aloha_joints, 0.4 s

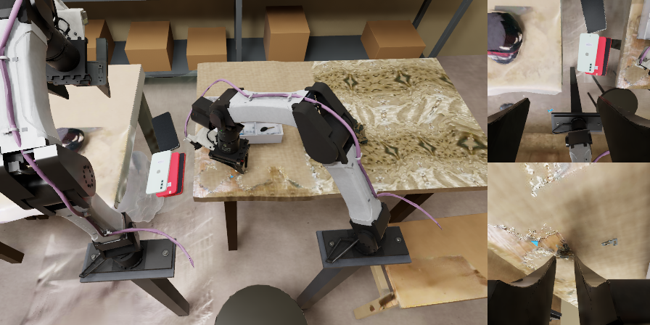R joints 53 128 100 -62 0 -15, 244 8 16, 0 0 -100, 93 -38 0, 22. L joints 11 86 111 -87 4 9, 278 349 304, 47 2 -88, 2 -100 -1, 87. Camera -240 40 777, 55 -4 -83, -6 -100 1
[0.196, 1.501, 1.929, -1.514, 0.075, 0.161, 1.00, 0.920, 2.236, 1.748, -1.082, 0.000, -0.259, 0.26]

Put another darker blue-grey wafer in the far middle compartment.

[0.196, 1.501, 1.929, -1.514, 0.075, 0.161, 1.00, 0.918, 2.249, 1.745, -1.080, -0.005, -0.261, 0.19]
